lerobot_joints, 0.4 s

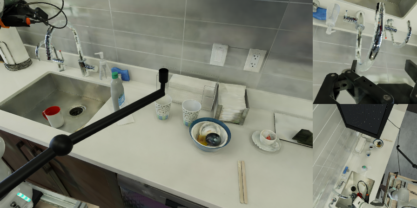R joints 6 -24 9 -133 5 150 -2, 562 159 411, 64 16 -75, -25 97 0, 84. Camera -161 -637 722, 72 23 -65, 30 -95 -1
{"j1.pos": 6.3, "j2.pos": -24.5, "j3.pos": 8.9, "j4.pos": -132.5, "j5.pos": 5.2, "j6.pos": 150.4, "j7.pos": -1.5, "grip.pos": 99}

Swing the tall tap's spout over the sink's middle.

{"done": true}
